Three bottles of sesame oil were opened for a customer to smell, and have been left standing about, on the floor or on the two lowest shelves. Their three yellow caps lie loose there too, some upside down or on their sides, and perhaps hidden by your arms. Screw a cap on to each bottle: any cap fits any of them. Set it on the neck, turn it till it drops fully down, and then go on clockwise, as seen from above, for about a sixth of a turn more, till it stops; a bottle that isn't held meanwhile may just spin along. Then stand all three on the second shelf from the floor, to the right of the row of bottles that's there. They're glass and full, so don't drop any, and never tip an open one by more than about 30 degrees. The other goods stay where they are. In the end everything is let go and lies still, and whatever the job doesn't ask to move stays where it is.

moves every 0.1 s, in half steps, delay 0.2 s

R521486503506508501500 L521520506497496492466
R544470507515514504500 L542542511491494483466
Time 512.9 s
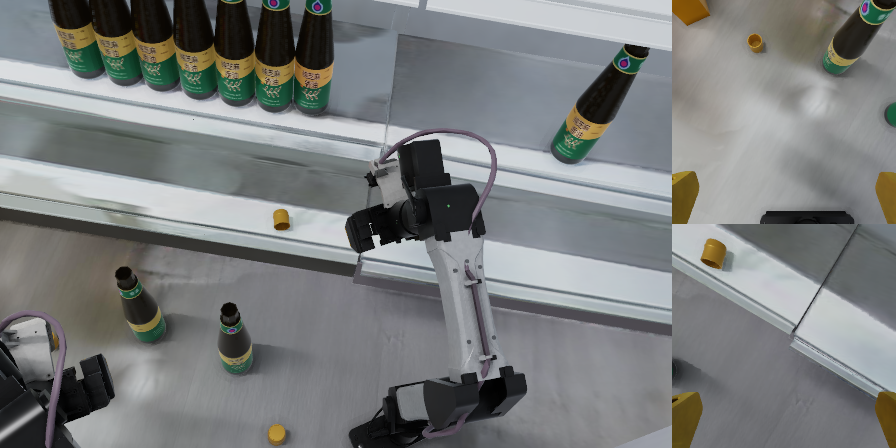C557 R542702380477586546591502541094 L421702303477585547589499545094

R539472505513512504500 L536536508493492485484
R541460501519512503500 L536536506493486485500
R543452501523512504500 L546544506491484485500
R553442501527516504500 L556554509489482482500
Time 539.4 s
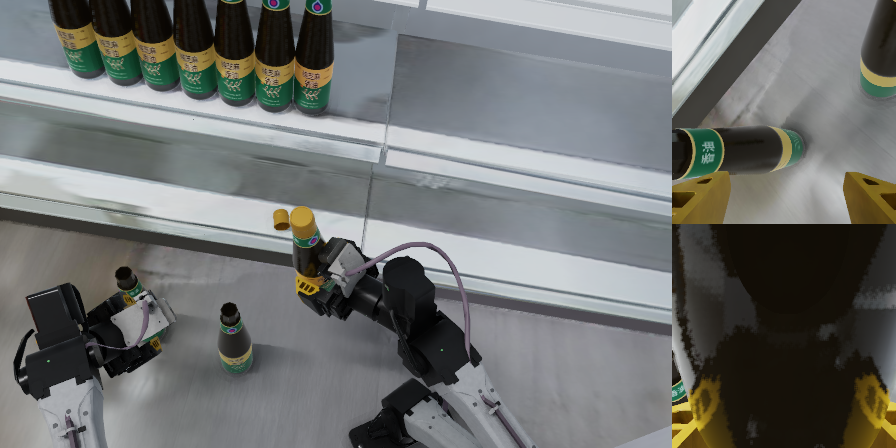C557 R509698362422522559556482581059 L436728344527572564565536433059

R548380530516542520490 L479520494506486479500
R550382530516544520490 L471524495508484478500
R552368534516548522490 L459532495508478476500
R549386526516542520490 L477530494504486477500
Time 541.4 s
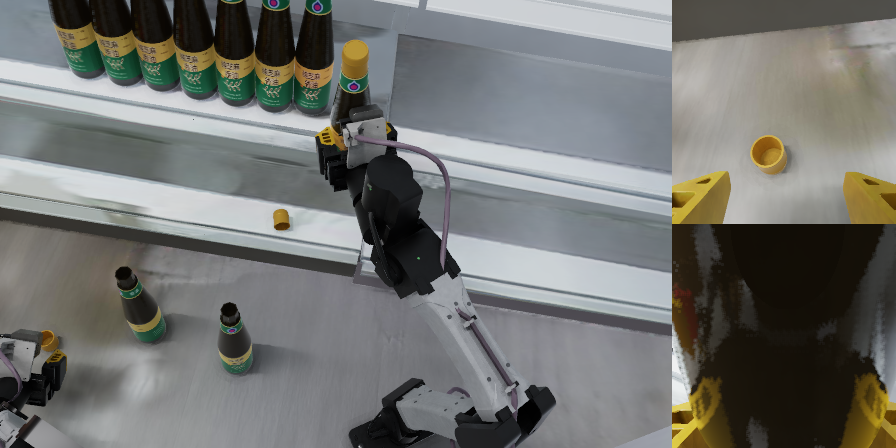C557 R522660403478503598597489522059 L384760338497547588600507499059

R542454554505524515490 L502524489508494478500
R542462566498522514490 L509518490505498483500
R537470563494520513490 L515514491504502485500
R531476550494516511490 L517508495503504491500
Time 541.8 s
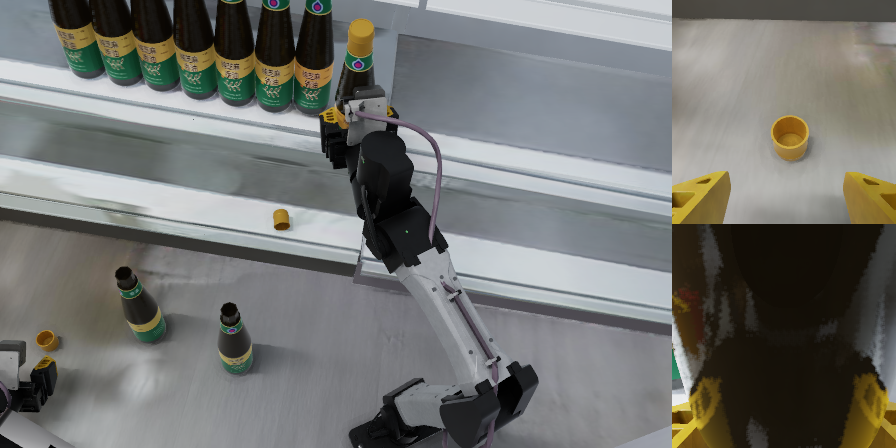C557 R525659413485504599599492515059 L380765337495545589600499506059

R527482542493514509490 L515506495503504491500
R526486534493512507490 L515506495503504491500
R525490530493512505490 L515506495503504493500
R523492527493512505490 L513506496503502493500
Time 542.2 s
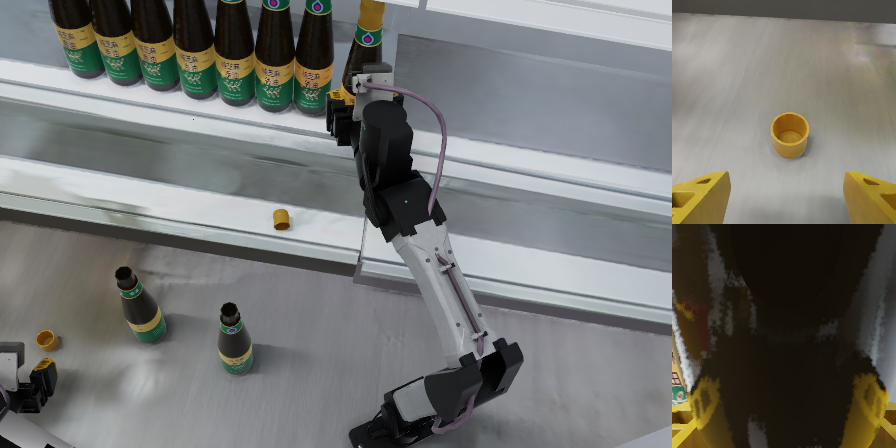C557 R527659420487511599599497514059 L381765337496545589600497506059

R522496523497512505490 L510506496
R521500519498512502490 L504502497
R521504517498512500490
R521510519496514501490
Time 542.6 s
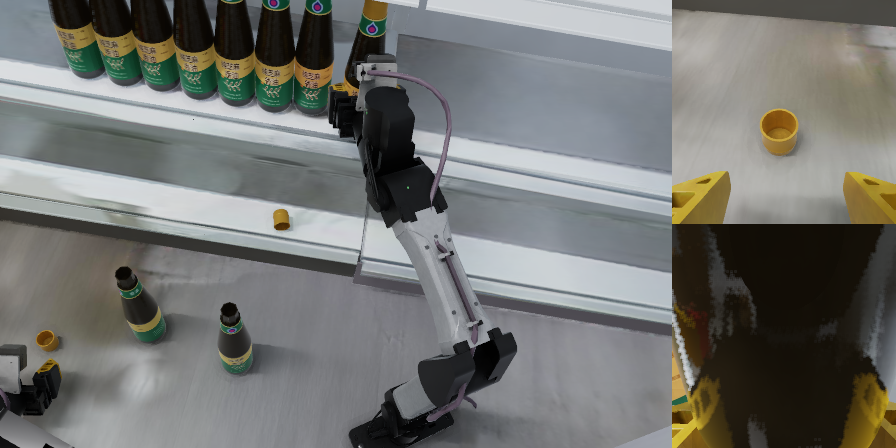C557 R527660422486514598599500514059 L383766336498544590600494505059

R521512519496514501490
R521512519496514499490
R519512517496514499490
R519510517496514499490
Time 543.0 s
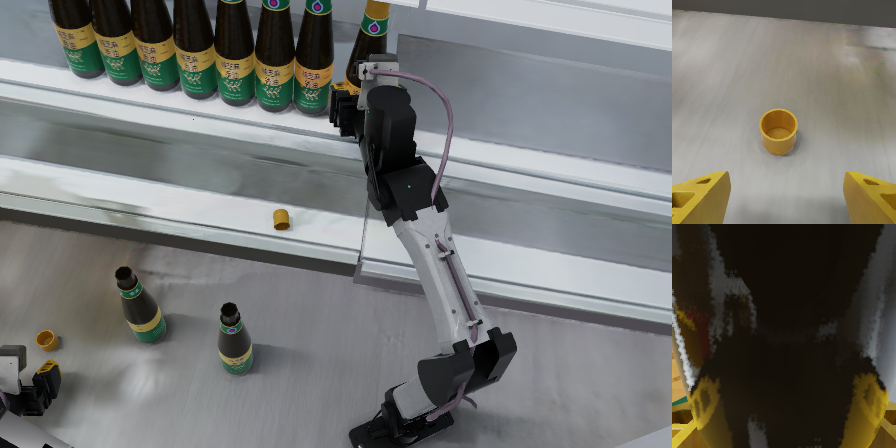C557 R527660422486514598599501514059 L383766336499544590600494505059

R519510517496514499490
R519510515496514499490
R518510511498512498490
R515510507498512498490
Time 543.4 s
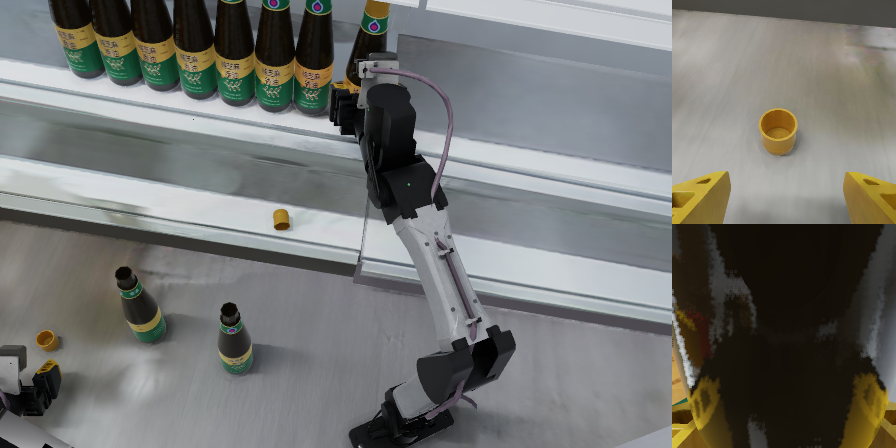C557 R528660423486515598599501514059 L383766336499544590600494505059

R515510507498510498490
R513510506498508498490
R509510505497506496490
R507510505497504496490
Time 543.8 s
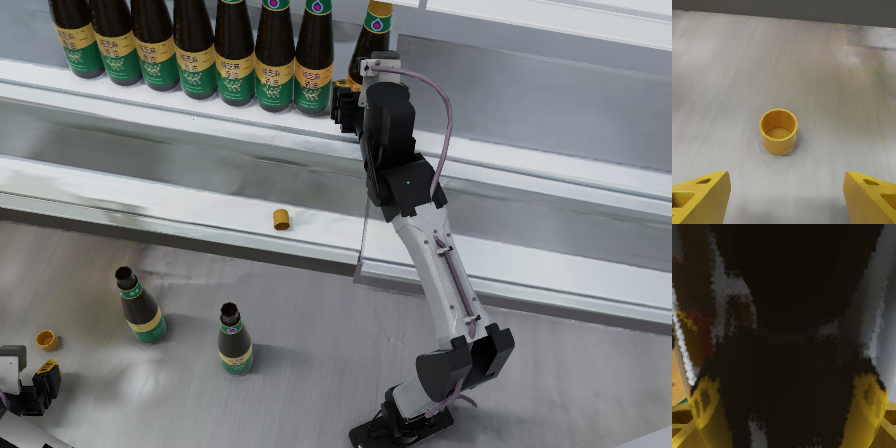C557 R529660424489515598599502511059 L383766336498544590600494505059

R507510505
R503510504
R503510504
R500508502
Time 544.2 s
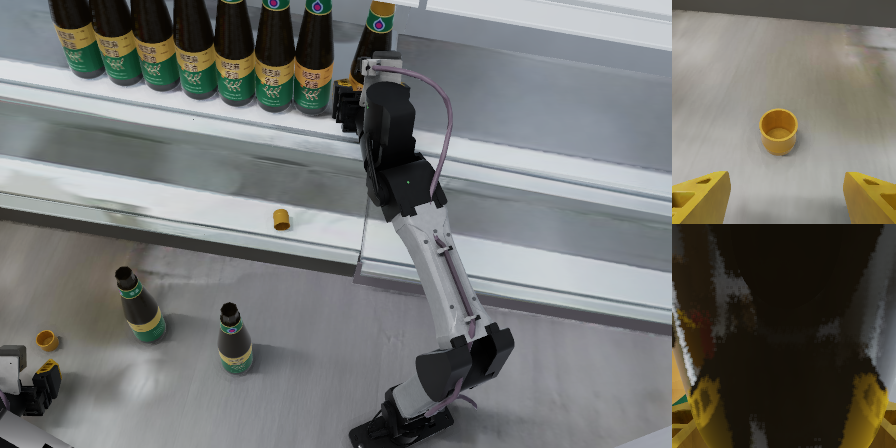C557 R530660424491515598600501509059 L383766336498544590600494505059

R498508502
R498508502498500498521
R498508502498500498521
R498508502498500498517
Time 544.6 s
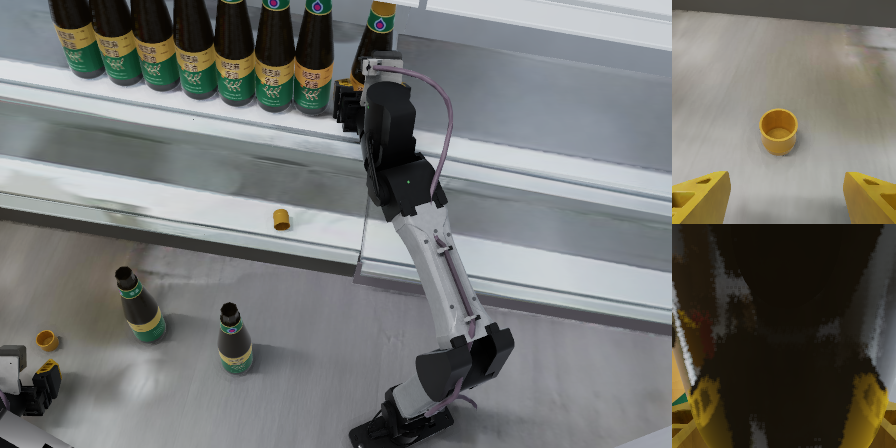C557 R530660424491515598600501509060 L383766336498544590600494505059

R493494495
R492488491504496501500
R492488491504496501500
R496486462 L493514519
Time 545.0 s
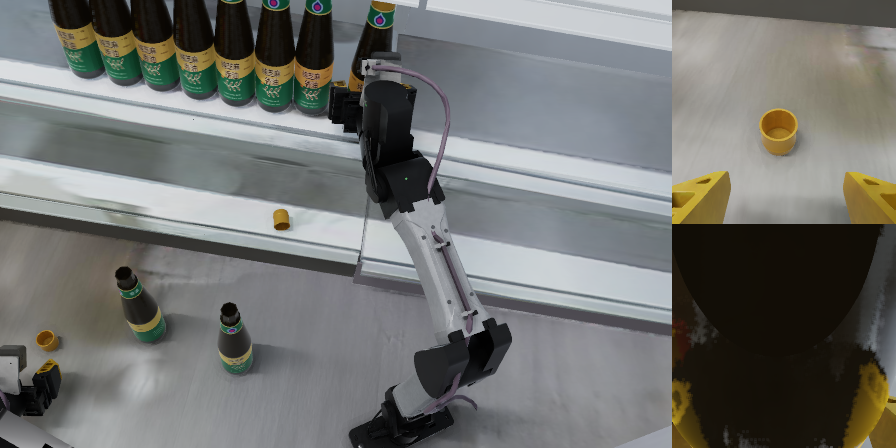C557 R531663425493518598600500507078 L383766336498544590600494505059

R497482436 L486526539
R502478415 L488542551
R503472410507498503500 L494540558
R507476422507500503500 L493526554
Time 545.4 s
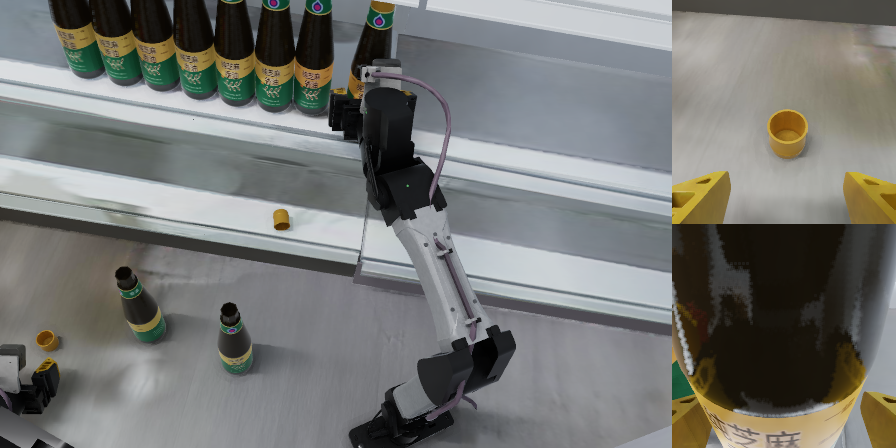C557 R531664421493519598600499508078 L381769338497543590600495505059

R506484440 L492518546
R504494455 L491514540
R504498463 L492510538
R502496465 L494508534
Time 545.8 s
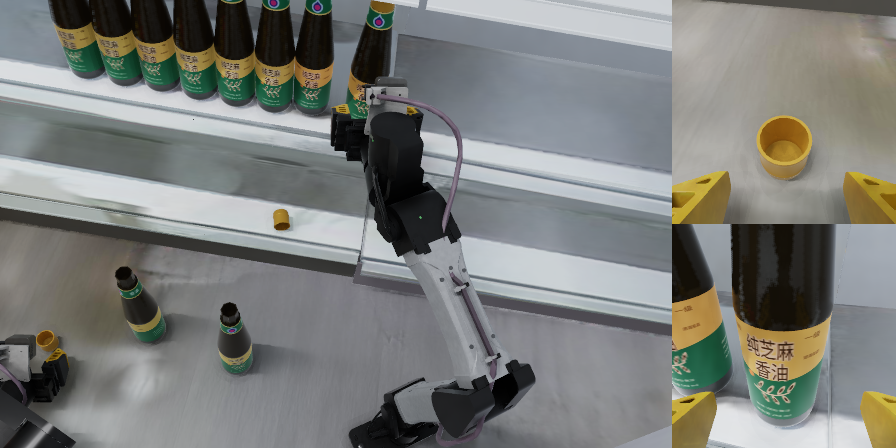C557 R531660409492516598600499509078 L381775345498544590600494505059

R502494467 L493506532
R503492471 L493504530
R503492471 L493504530
R502494473 L495504529
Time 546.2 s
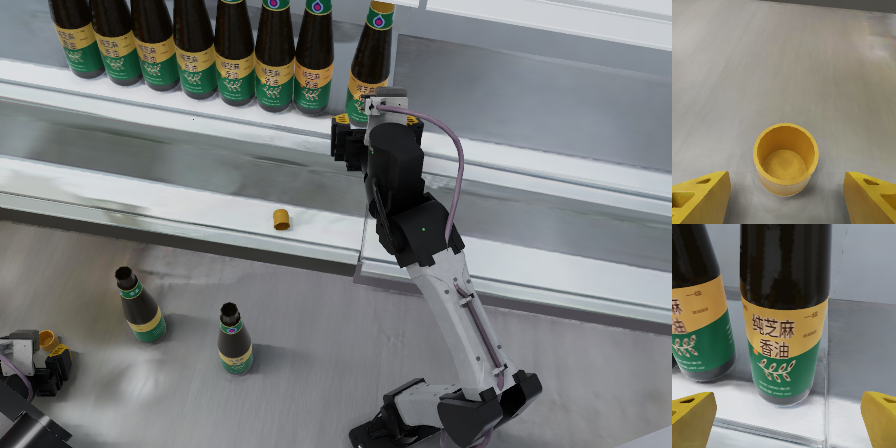C557 R532661405492516598600498508078 L381777347498544590600493506059

R502494473 L495502529
R503494479 L496500525
R502494486501500506500 L494496521
R500494488501500506500 L493494519
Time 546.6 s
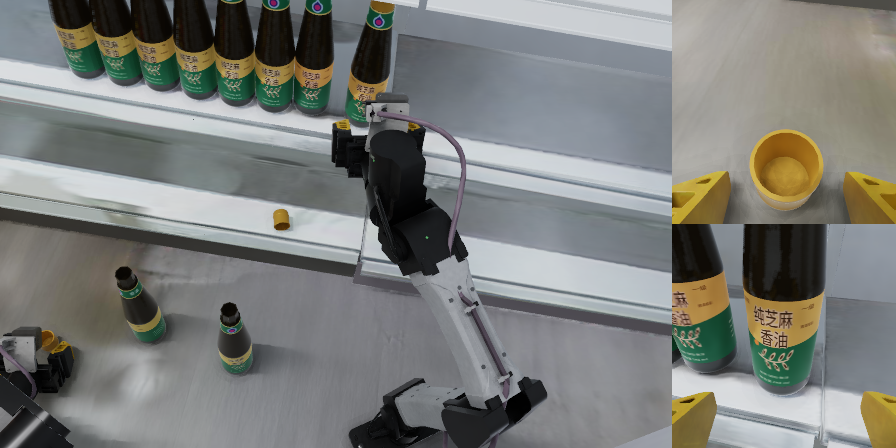C557 R532661402492516598600497508078 L381779350498544590600493506059

R500496490 L493494519
R498494490501500506500 L495496517
R498494490501500506500 L497496517
R501494492 L498496513
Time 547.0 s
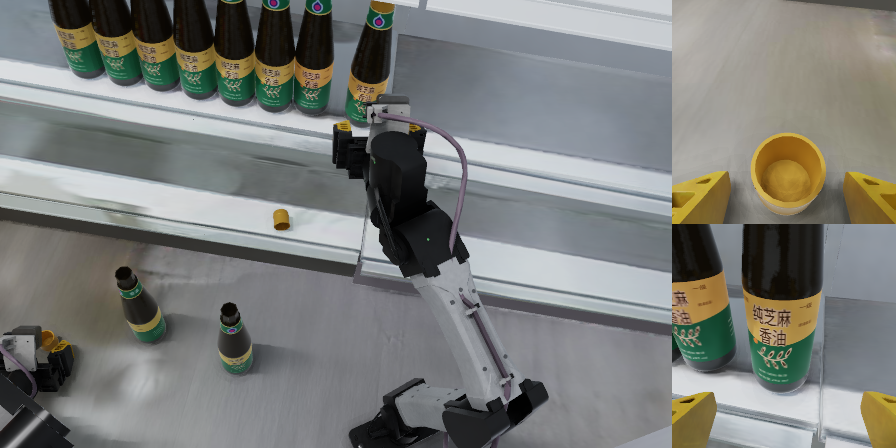C557 R532661402492516598600497508078 L381778350498544590600493506059

R501496494 L497498509
R501498496 L499498504
hold
hold
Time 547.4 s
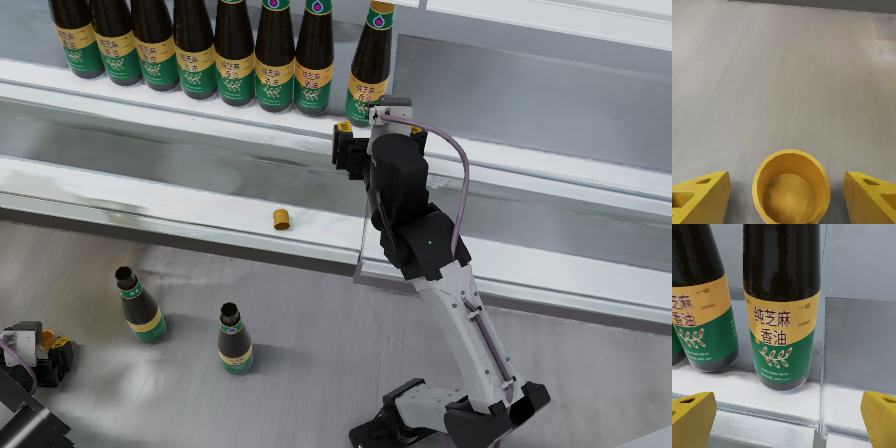C557 R532660401492515599600500508078 L380778352498544590600494505059

hold
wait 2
R498500502500500500516 L500500500500500500460
R498500500500500500516 L500500500500500500460
R498500500500500500508 L500500500500500500462
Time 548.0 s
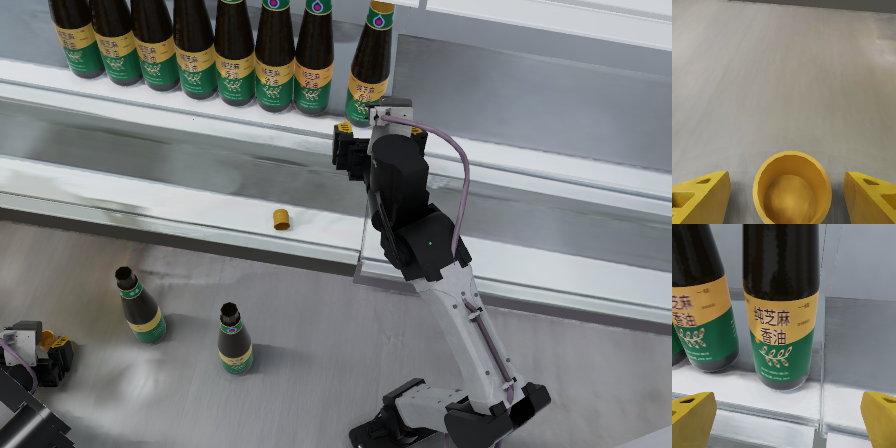C557 R532660401492515599600500508082 L381778352498544590600494505049

L500500500500500500468
L500500500500500500468
L500500500500500500468
R489516484498498500500 L498480500496498499490
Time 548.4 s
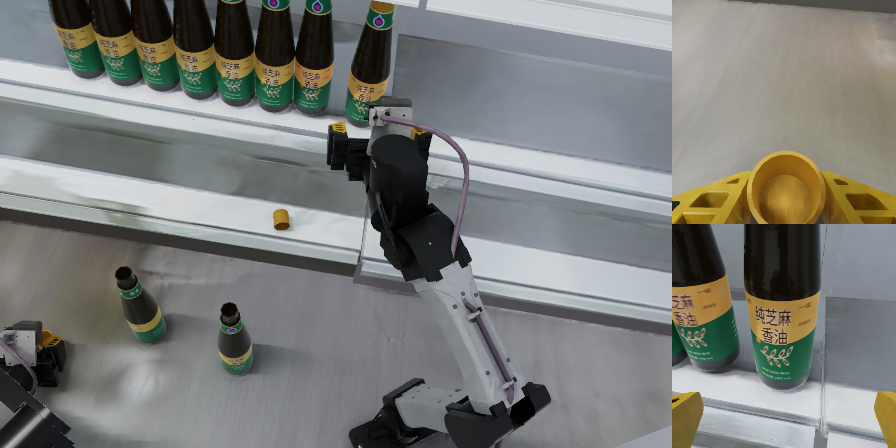C557 R532660401492515599600500508093 L381778352498544590600494505033

R479530463498496502500 L496458501489496498490
R474542446499496504500 L496450499482494499490
R479538439501498508500 L492446499478492504490
R487528447502500510500 L484446501482492511490
R488534453501502508500 L483450497480492514490
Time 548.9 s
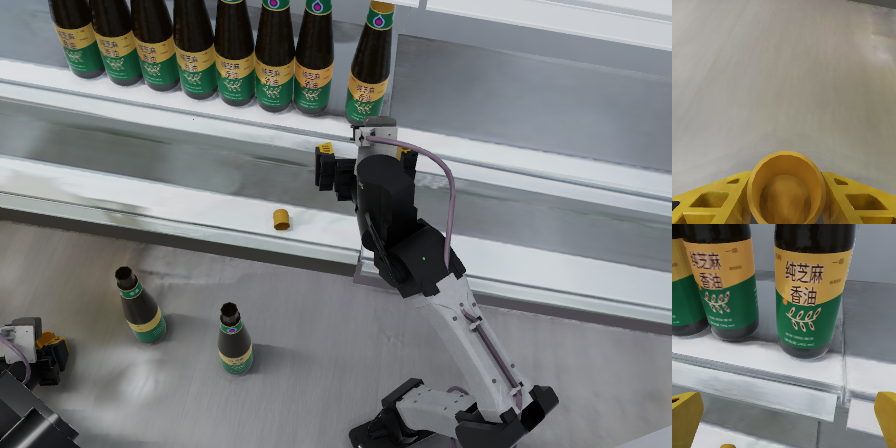C557 R526668393486518597599500514093 L383776350500555584599485509033

R484544454501500508500 L488458490476494512490
R484550452501500506500 L490462490476494512490
R484550452501498506500 L490460488476496514490
R484550454501498506500 L491462483474496513490
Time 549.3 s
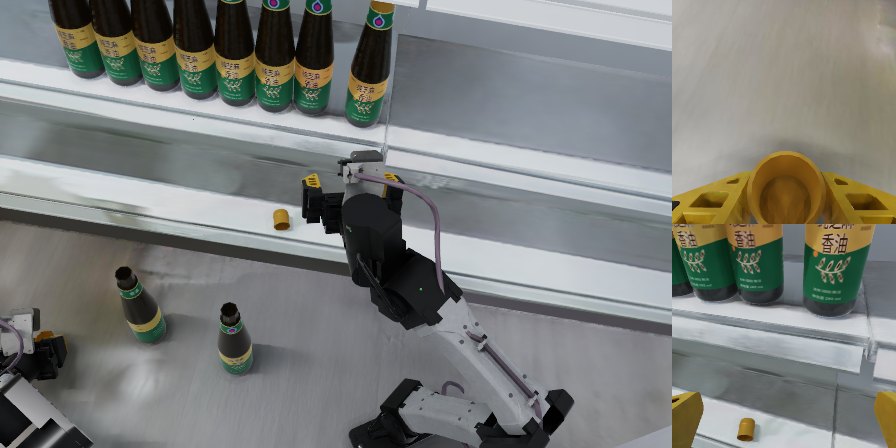C557 R522675385483518597598502517093 L384774348499566575598485514033

R485550458501498506500 L493462483474496513490
R485554458501498506500 L491462483476498512490
R483556458501496506500 L493464481474498513490
R483554458501496504500 L492466479476498512490
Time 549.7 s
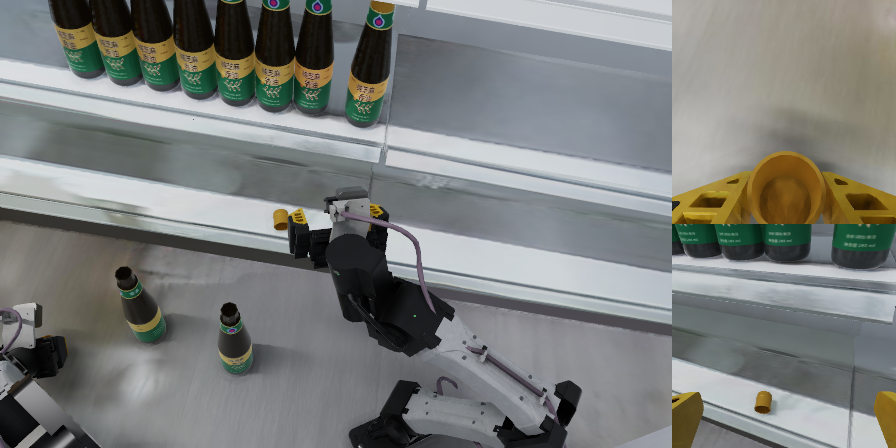C557 R516686375476519595597503524093 L386772343499579561597486520033

R481554459501496504500 L494466479475498510490
R479554459501494504500 L494466477473498511490
R481554461503494504500 L492466477473500511490
R483554460503494504500 L492468477473500509490
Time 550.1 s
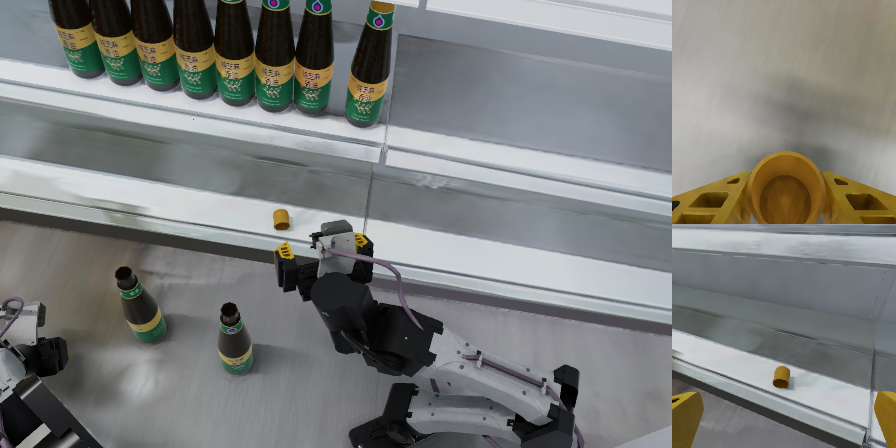C557 R511697367469519593595503531093 L388771338500589546596487524033

R483556458503494504500 L492472475473498507490
R483554460502492502500 L492480475473498507490
R481554461502492502500 L493490473470498505490
R481556459502492502500 L497498470468498501490
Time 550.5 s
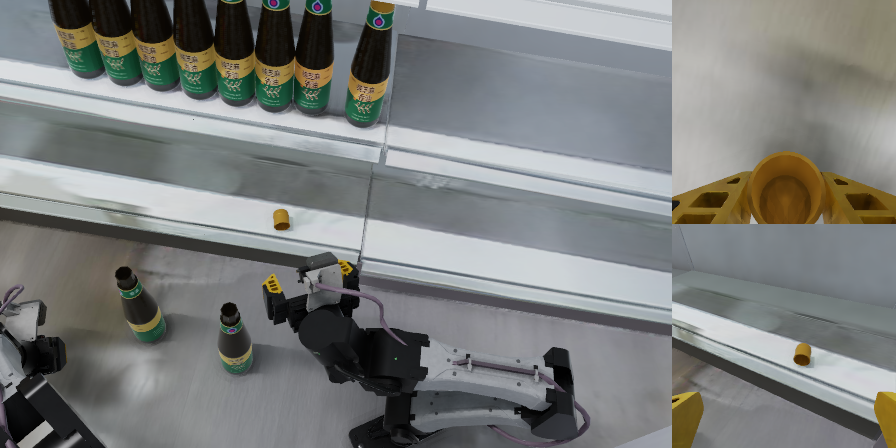C557 R506706360462519591593503538093 L389767334500594533596491526033

R481556459502492502500 L497504468467496499490
R481556459502492502500 L497504468467496499490
R479558461500492502500 L497504468467496499490
R479560461500492500500 L497504470469496499490
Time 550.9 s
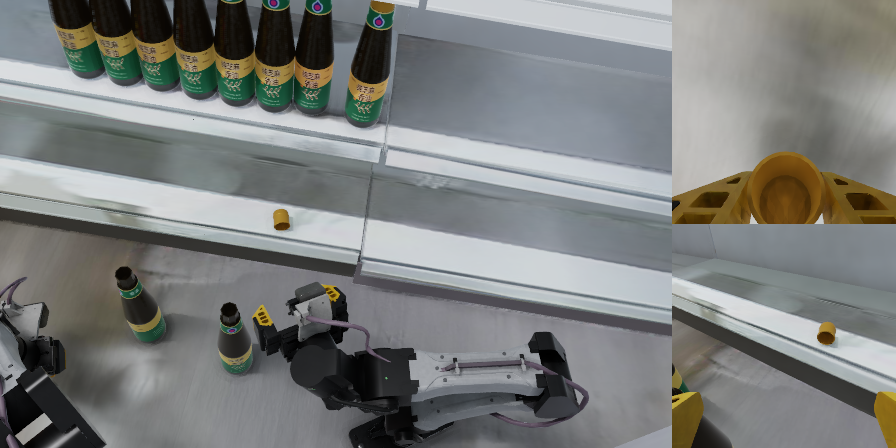C557 R501717351453517587588504547093 L390766328503599514596493527033

R479564461502494500500 L495506468469494499490
R479564461502494500500 L496508466467494499490
R481564463502494500500 L497510468467496499490
R482568465500494500500 L497512468467496499490
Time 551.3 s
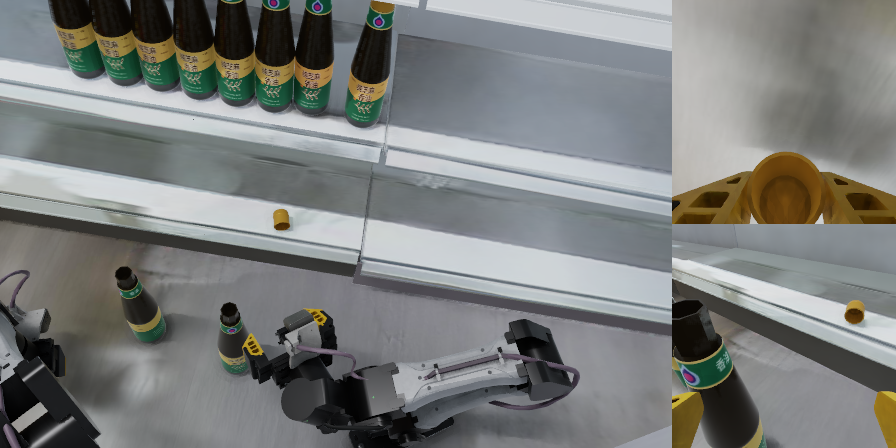C557 R497727344448518583585503553093 L391766323505600500595495529033

R484570466500494500500 L497514468465496500490
R486570468500496498500 L494514466465496500490
R489566473500498498500 L495516468467498499490
R490560477500498500500 L493516471470498501490
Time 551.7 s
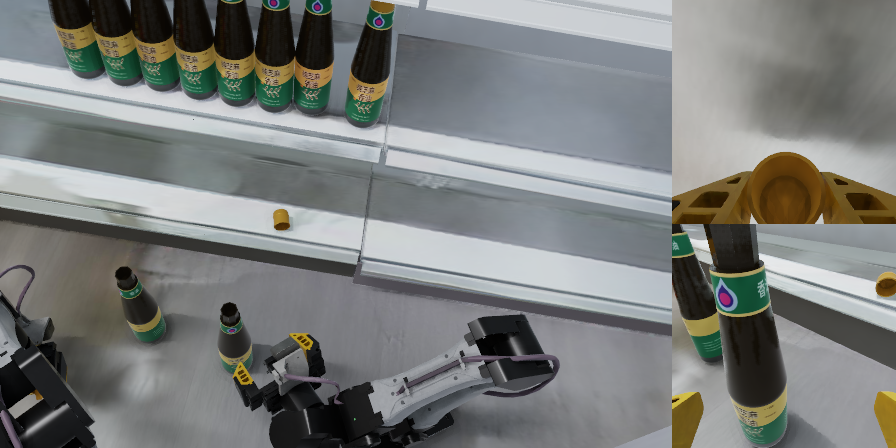C557 R492741337443519579581500559093 L392768318510598480595497532033

R493554483 L493514473474498500490
R498544486500500498500 L494512477478500502490
R501526494 L495506483484500503490
R500520498 L496510487486500502490
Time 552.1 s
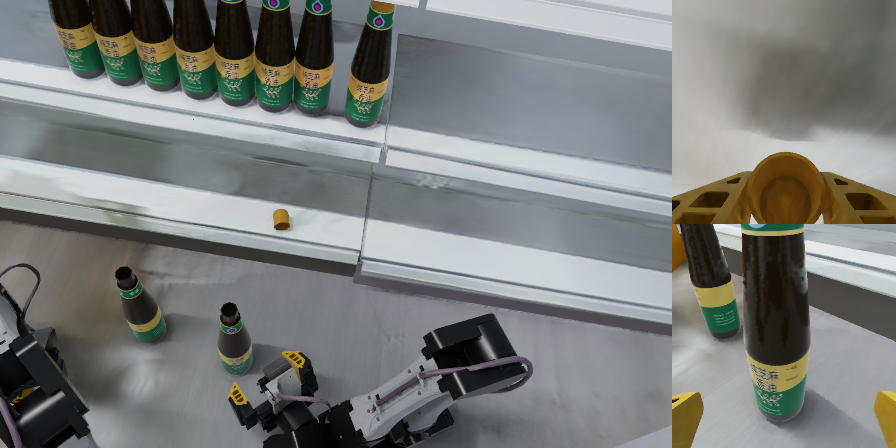C557 R490750333441520578580500561093 L392770315512594469594499533033

R500522498 L498514488488500502490
R502524498 L498518486488500500490
R502520498502502498500 L498516486490500500490
R502518498 L498516488490500500490
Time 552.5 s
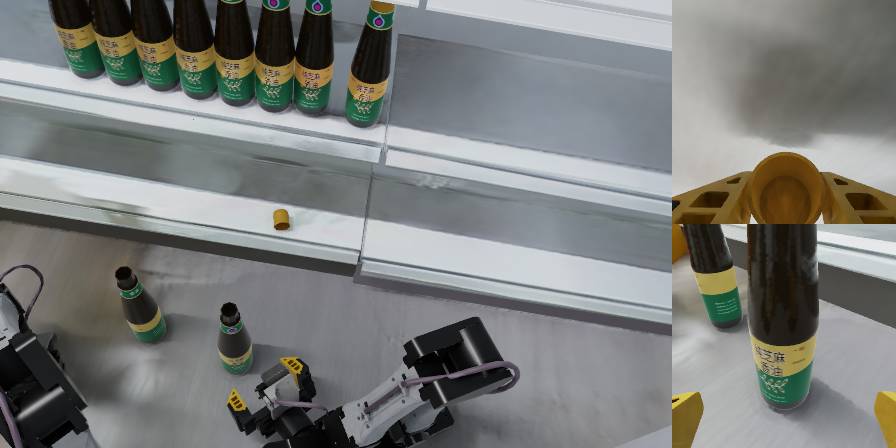C557 R490754332440521577579500561093 L392772313511593464594501533033

R500516498 L498516488490500502490
R500516498 L498516488490500502490
R502512500500502502500 L498514488492502501490
R502508502 L498510490494502501490
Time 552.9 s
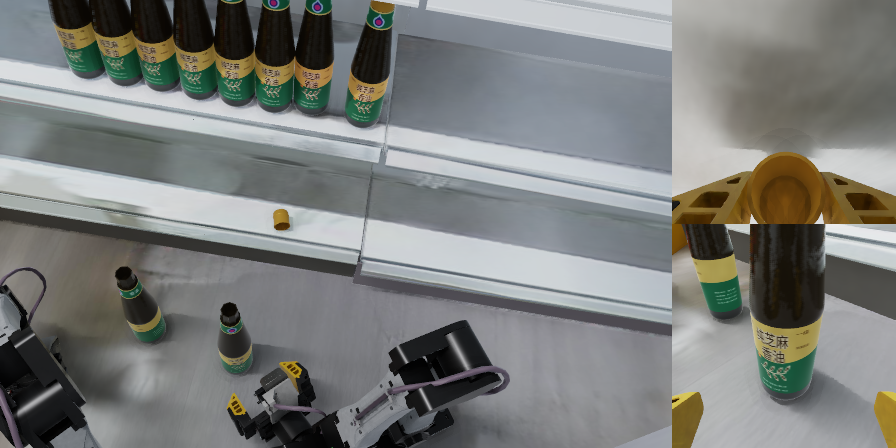C557 R489757331441522577579500561093 L392774312512591460594502533033

R503504504 L500506490
L500504490
R503502504 L502504489
R503502504 L502504489
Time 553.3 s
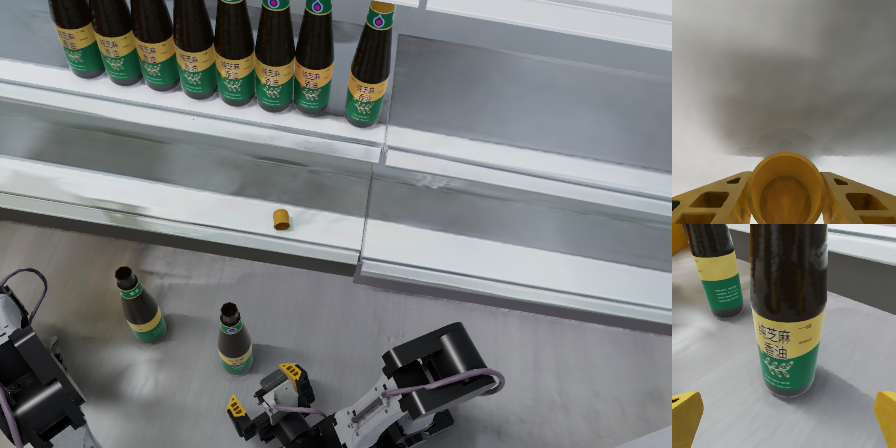C557 R489758330440522577579501561093 L392775312512591460594502533033

R503502504 L502504489
L502504489
L503506491
L503504493
L503502495
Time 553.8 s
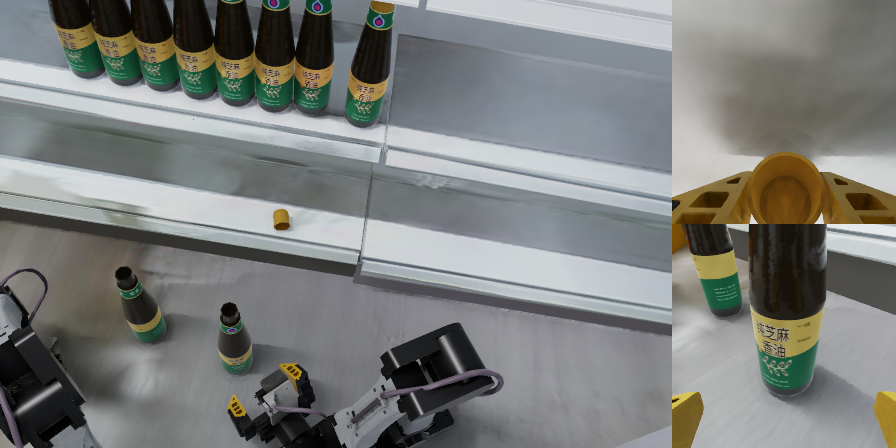C557 R490758331441522577579500561093 L391775312511591459595503532033

hold
hold
hold
hold
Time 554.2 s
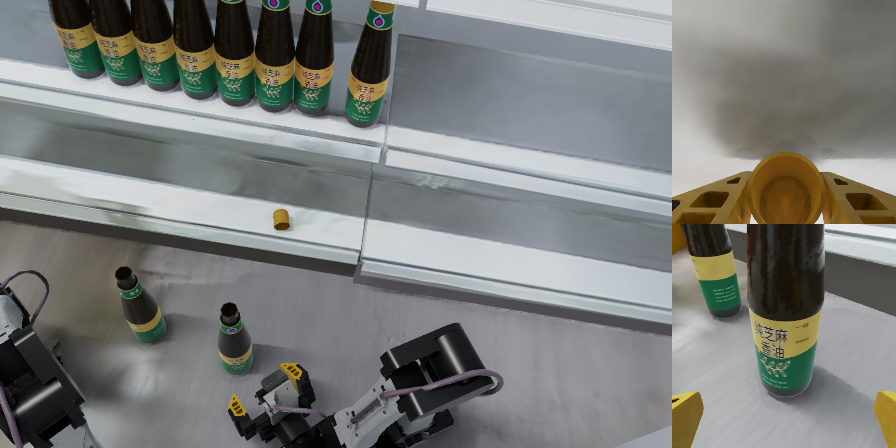C557 R490758331441522578580500560093 L392775311511590458595503532033

L500500500500500500522
L500500500500500500522
L500498500500500500518
hold
hold
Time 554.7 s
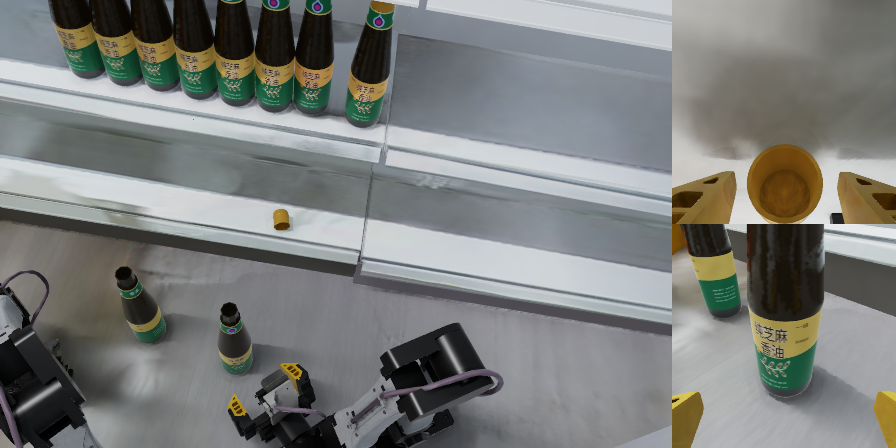C557 R490758331441522578580500560093 L392775311511590458595503532053

hold
R492506501 L500500500511498502500
R486512502 L500500500519498505500
R485518507 L500492502532498507500
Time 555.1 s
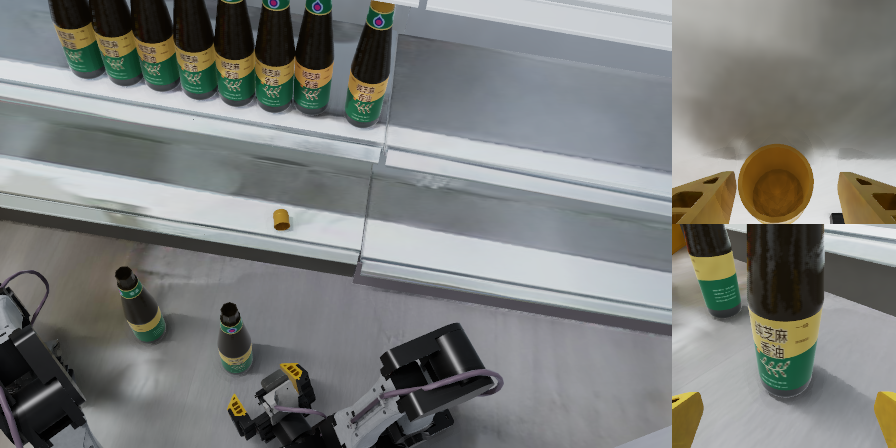C557 R489758331441521578580501560093 L392776311511590458595503532053

R484518515503498491500 L497478507542498511500
R483516519503498491500 L495476507548498510500
R481518519502496489500 L497476505550500508500
R479516522504494489500 L501478506552502507500
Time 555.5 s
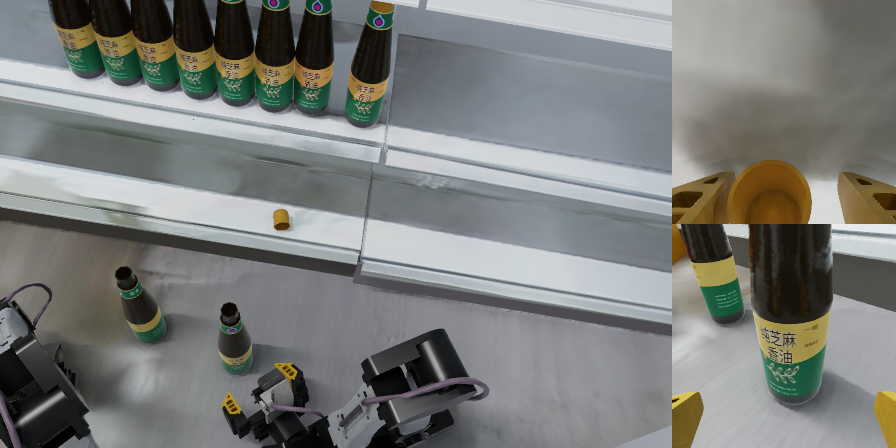C557 R486759332441519579581505559093 L392779311504596473594505533053

R480514524506492489500 L501478508554504509500
R476514528508492486500 L503478508552504509500
R473514531508492486500 L502478510552504507500
R469514534508490486500 L502478512554504509500
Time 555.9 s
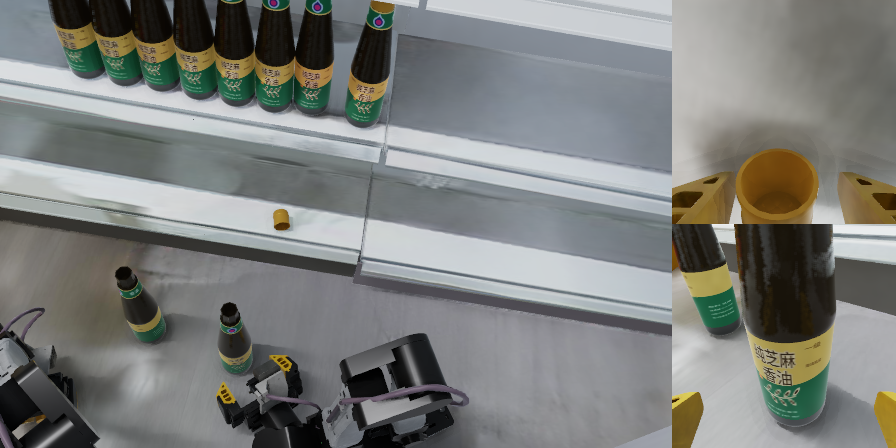C557 R483760337442517580581507558093 L392779311497600498594504535053

R465512534506488487500 L502480512554504509500
R471510521506488487500 L506480511539506503500
R468506516505488491500 L504480511537506504500
R464502514503488495500 L498480514538506508500
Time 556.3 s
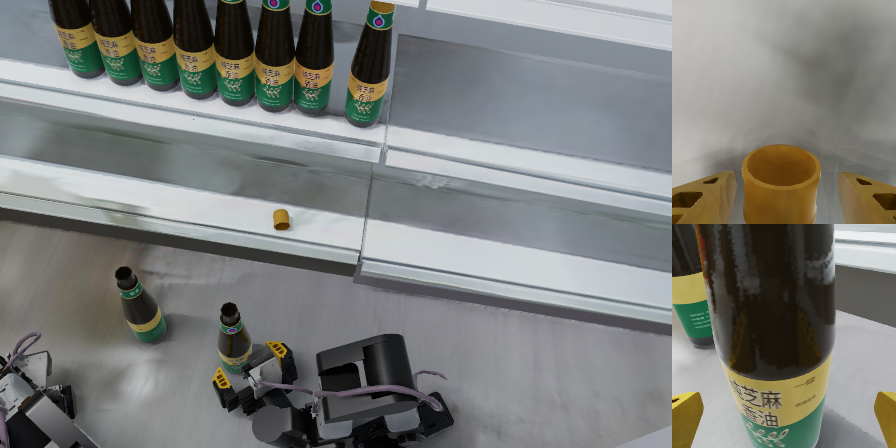C557 R482761344443516581582503557093 L391780312491598518593502536053

R465502518501490496500 L498478511536506508500
R465498510502490498500 L500476512529506505500
R466496504500490502500 L498478513536506508500
R468496503500490502500 L496478513545504513500
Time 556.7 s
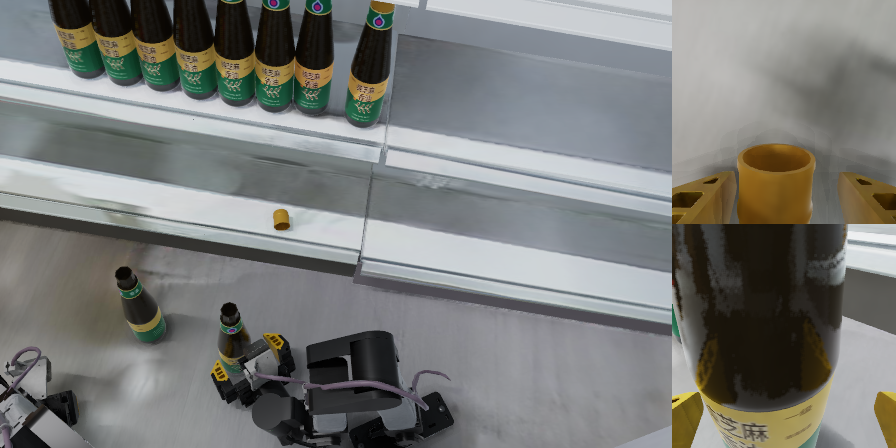C557 R480762348443516581582499558093 L392781312488594532593499536053

R472498503500492502500 L498478511551504514500
R473496498500492502500 L502480512553506511500
R475496496498492500500 L502480514555508511500
R475494496498492502500 L505480515555508511500
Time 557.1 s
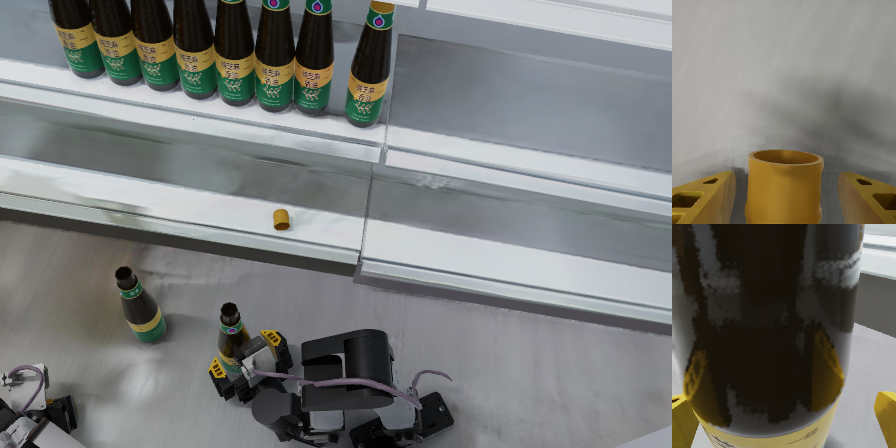C557 R479762349442515580581499558093 L390781314480585549593500537053

R475492496499492504500 L510478512554510509500
R475490496499494504500 L518484509550510506500
R481494497498494502500 L523486504545510502500
R489496498 L527484502541510501500
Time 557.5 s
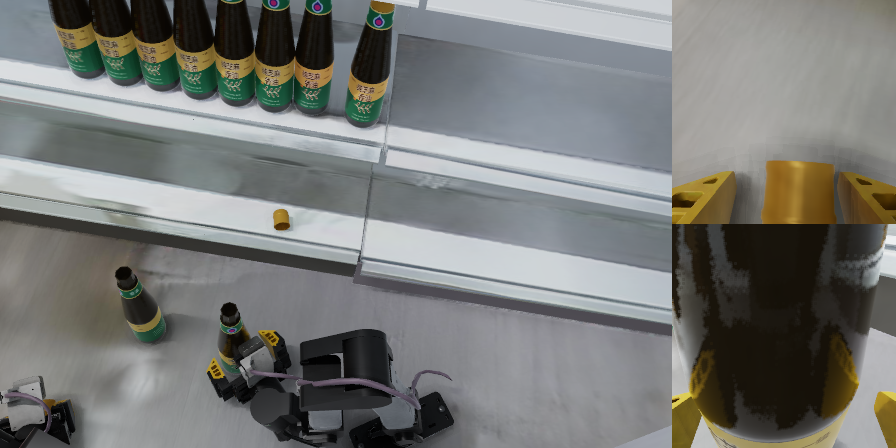C557 R477762349441515579580499560093 L387780316471564571593501536053

R496498499 L523484502528510497500
R498496498 L519488505517508493500
R498496500 L509484507511506496500
R500494500 L503486504510504498500
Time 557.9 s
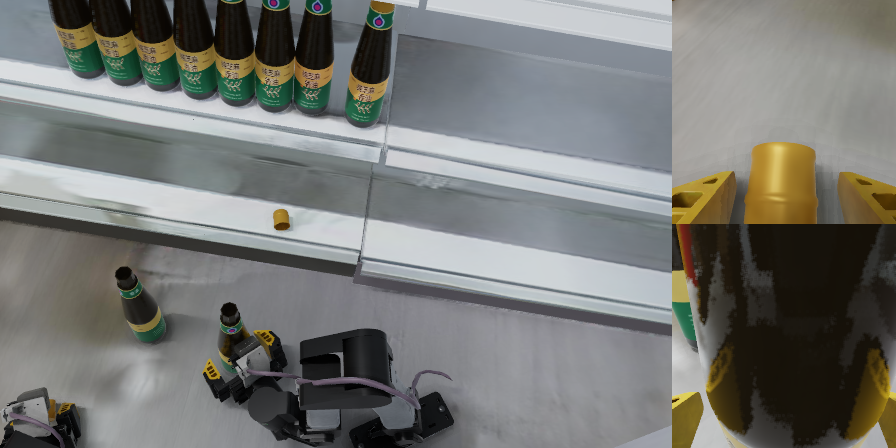C557 R476762348439516578579499561093 L390780317473554580594498534053

R500494500 L502488502510504498500
R500494502 L502488502508504501500
R500496502 L500490502506502501500
L500494502
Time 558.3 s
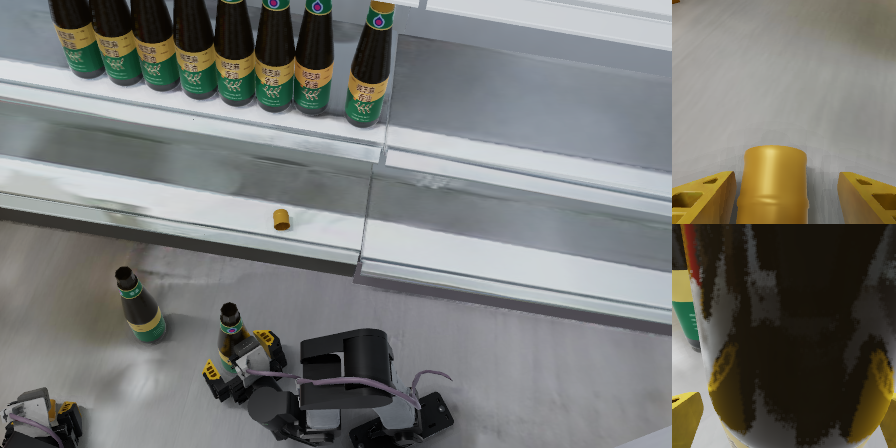C557 R476762348439516578579499562093 L390779317474552581594496533053

hold
hold
hold
hold
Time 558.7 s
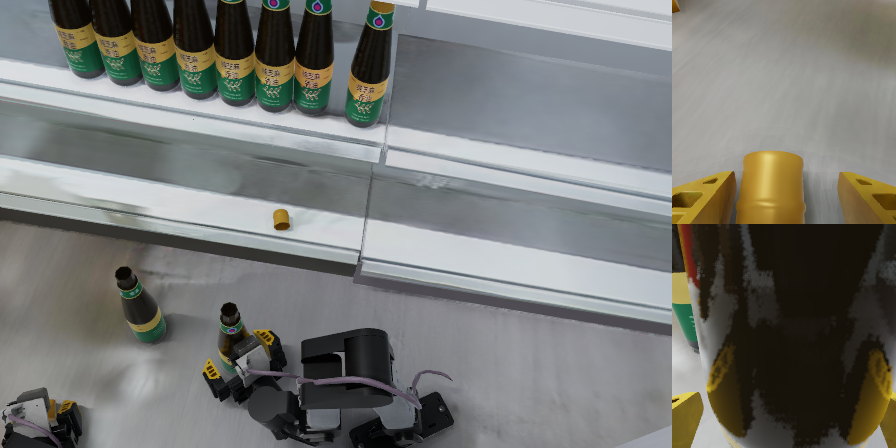C557 R476762348439516578579500561093 L391778318475550583595495532053

R500498500500500500460 L498500498500500500460
R500498500500500500460 L500500500500500500460
R500500500500500500460 L500500500500500500468
R500500498500500500460 L500500500500500500468
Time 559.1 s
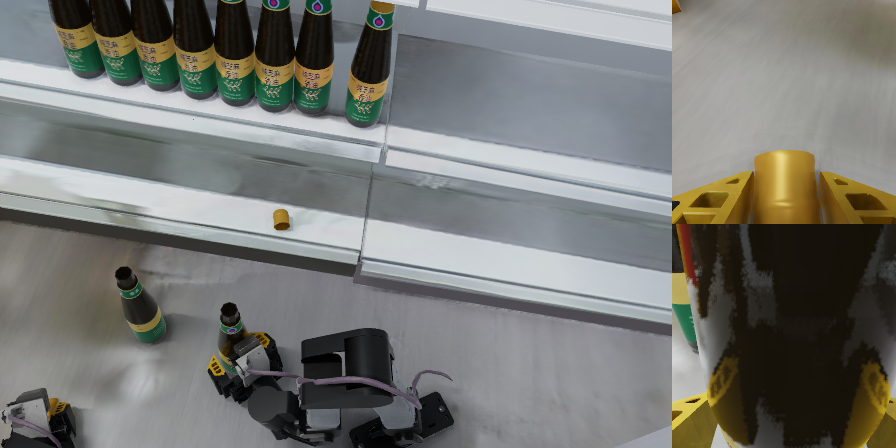C557 R476762349440516578579499561062 L390778317474550583595495532033

R500500498500500500460 L500500500500500500468
R500500498500500500460
L501482506499500494490
L504464510498498488490
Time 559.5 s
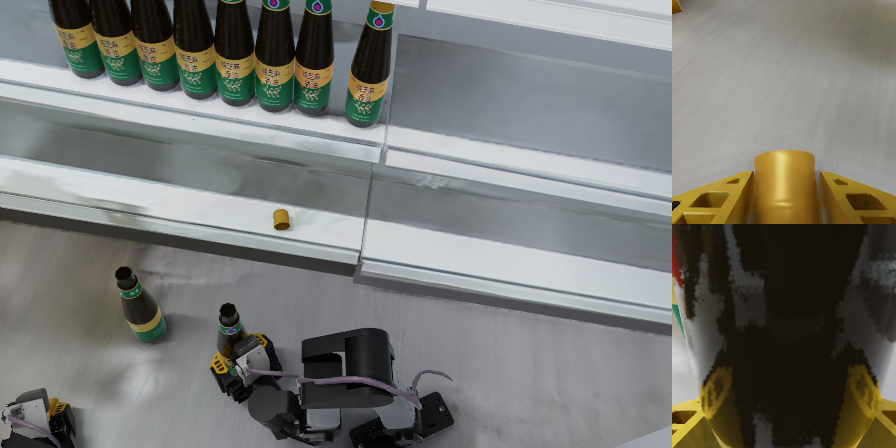C557 R476762349440516578579499561062 L390778317474550583595495532033

L505448519497496480490
L499432533496494478490
L505432540494490475490
L511438539491486471490
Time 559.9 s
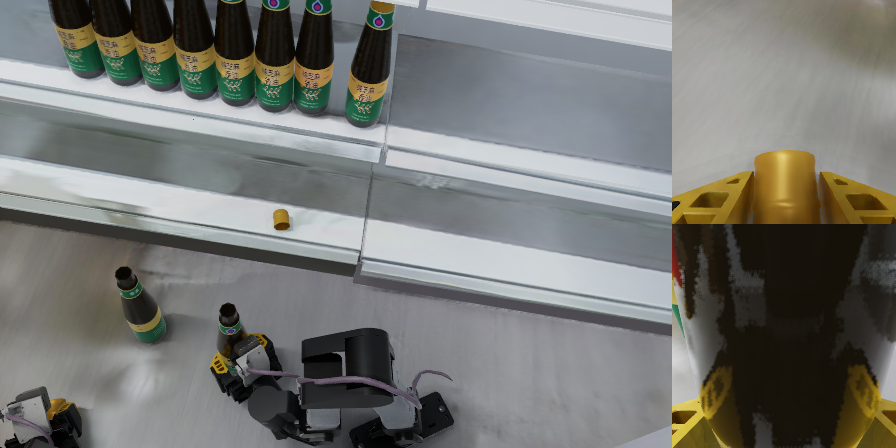C557 R476762349440516578579499561062 L396776317482556581593482533033

L518444533486484468490
L521446529484482466490
L525442528484480468490
L529440527484480468490
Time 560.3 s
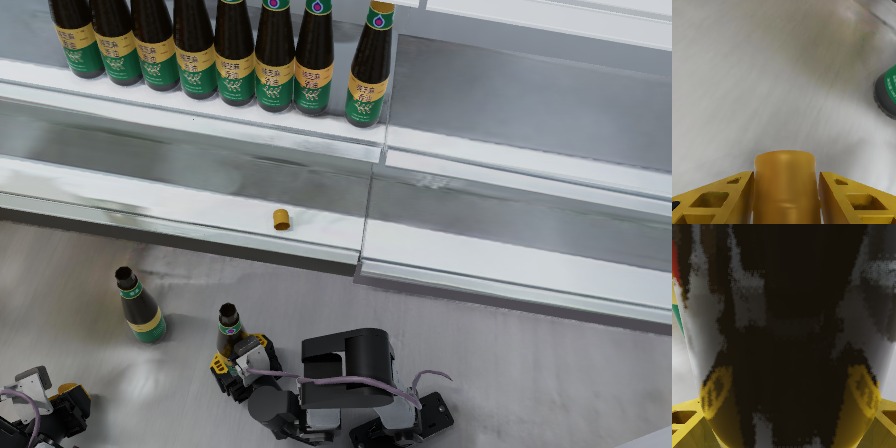C557 R476762349440516578579499561062 L405769322495566575584462540033

L535436526484480468490
L539434526484480468490
L543430525484480468490
L545426525484480468490
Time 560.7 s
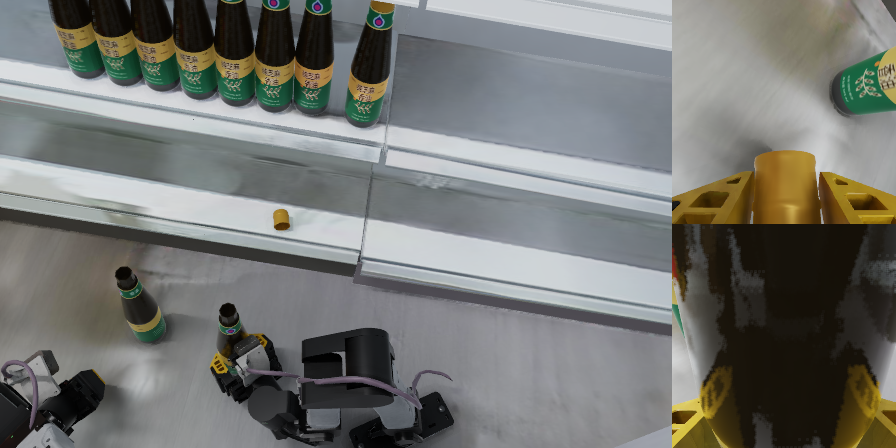C557 R476762349440516578579499561062 L414763324505573568571450549033

L524442520491484481490
L526442522491484483490
L540440520486484478490
L534444519491488483490
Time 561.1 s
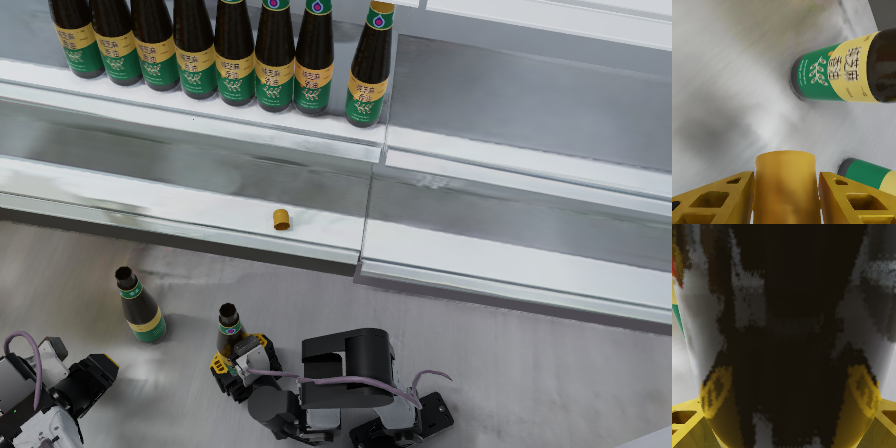C557 R476762349440516578579499561062 L424754326516577561557442558033

L534438521491486481490
L545436517488486476490
L538442518491490481490
L540440522492488479490
